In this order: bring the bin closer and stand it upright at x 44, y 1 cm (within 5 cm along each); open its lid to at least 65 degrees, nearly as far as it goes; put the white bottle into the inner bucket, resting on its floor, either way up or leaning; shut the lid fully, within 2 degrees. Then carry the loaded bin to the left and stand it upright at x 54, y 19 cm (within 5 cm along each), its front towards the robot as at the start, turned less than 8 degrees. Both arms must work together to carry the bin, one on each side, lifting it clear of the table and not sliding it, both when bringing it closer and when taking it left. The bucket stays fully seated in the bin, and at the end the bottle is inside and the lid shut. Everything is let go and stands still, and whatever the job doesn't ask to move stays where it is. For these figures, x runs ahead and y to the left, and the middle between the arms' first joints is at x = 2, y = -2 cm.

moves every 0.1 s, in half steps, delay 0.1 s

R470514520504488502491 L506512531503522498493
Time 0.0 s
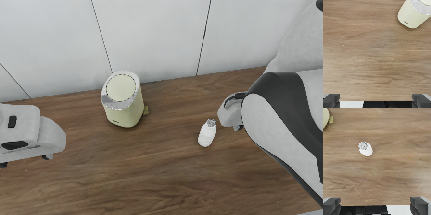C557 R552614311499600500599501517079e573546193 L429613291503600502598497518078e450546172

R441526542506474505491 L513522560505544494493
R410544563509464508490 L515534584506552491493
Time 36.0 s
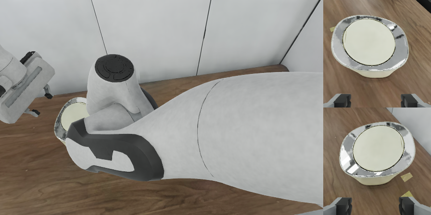C557 R454643329468594512535500594058e546543252 L410643344532594488465500406059e385569233

R515460496500500500515 L488460501500500500514e494504495
R510478497499500498509 L493476500500502500508e490510497
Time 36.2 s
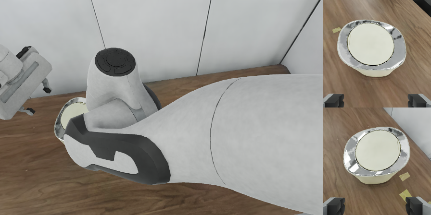C557 R456638328468594512535500594079e548542249 L408638345532594488465500406079e385569233

R504494499 L498494501
L501506502
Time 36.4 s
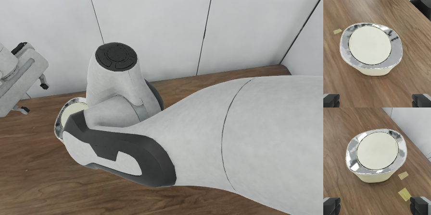C557 R456637328468594512535500594078e549542248 L408637344532594488465500406078e384569232

hold
hold
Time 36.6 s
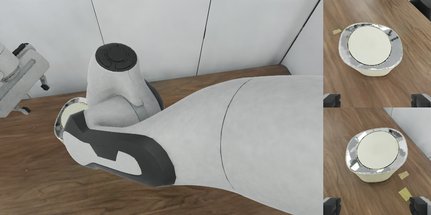C557 R456637328468594512535500594078e549542248 L408637345532594488465500406077e384569232

hold
hold
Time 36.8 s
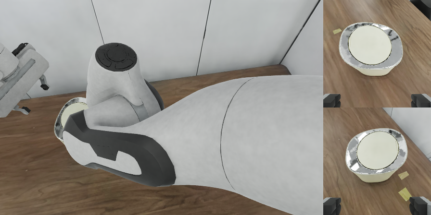C557 R456637328468594512535500594078e549542248 L408637345532594488465500406077e384569232

hold
hold
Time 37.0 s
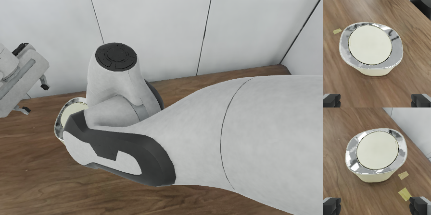C557 R456637328468594512535500594078e549542248 L408637345532594488465500406077e384570232

hold
hold
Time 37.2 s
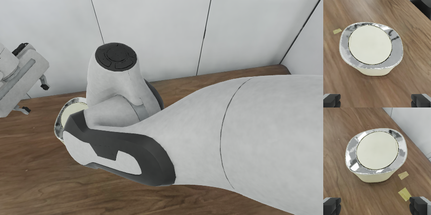C557 R456637328468594512535500594078e549542248 L408637345532594488465500406077e384570233

hold
hold
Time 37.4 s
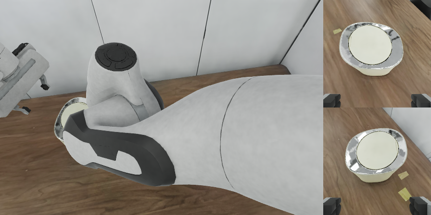C557 R456637328468594512535500594078e549542248 L408637345532594488465500406077e384570233

hold
hold
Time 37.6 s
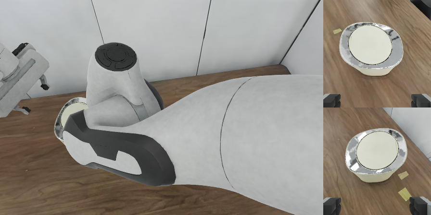C557 R456637328468594512535500594078e549542248 L408637345532594488465500406077e384570233

done
